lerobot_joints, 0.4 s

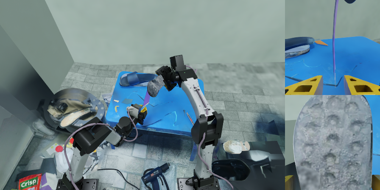R joints 13 118 119 -51 -14 65, 517 -146 234, 55 38 -74, -52 -55 -66, 75. L joints -43 126 50 76 -9 -6, 406 -33 108, 82 -57 0, -56 -82 11, 21. Camera -109 -41 974, 57 1 -82, -1 -100 -2
{"right_j1.pos": 13.4, "right_j2.pos": 118.2, "right_j3.pos": 119.4, "right_j4.pos": -51.3, "right_j5.pos": -13.7, "right_j6.pos": 64.8, "right_grip.pos": 80, "left_j1.pos": -43.0, "left_j2.pos": 125.9, "left_j3.pos": 49.8, "left_j4.pos": 75.9, "left_j5.pos": -8.5, "left_j6.pos": -6.5, "left_grip.pos": 22}

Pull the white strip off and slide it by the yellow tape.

{"right_j1.pos": 13.4, "right_j2.pos": 118.2, "right_j3.pos": 119.4, "right_j4.pos": -51.3, "right_j5.pos": -13.7, "right_j6.pos": 64.8, "right_grip.pos": 62, "left_j1.pos": -43.3, "left_j2.pos": 127.1, "left_j3.pos": 50.2, "left_j4.pos": 76.2, "left_j5.pos": -9.4, "left_j6.pos": -7.3, "left_grip.pos": 21}
